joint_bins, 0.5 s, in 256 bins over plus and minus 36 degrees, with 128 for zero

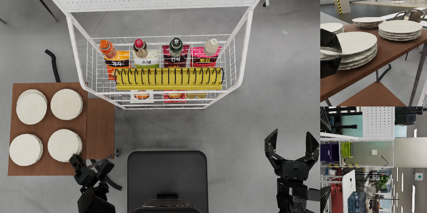R joints 85 -25 -43 -152 -48 -15 -10, 319 -410 365, 100 -10 -1, -10 -100 0, 94. L joints 56 33 -15 -142 -31 77 23, 184 437 38, 56 62 -54, -36 -41 -84, 4. Camera 313 -10 1097, 10 3 -99, -1 -100 -4

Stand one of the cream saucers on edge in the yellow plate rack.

128 128 128 128 128 128 128 255 135 134 127 106 110 143 111 0
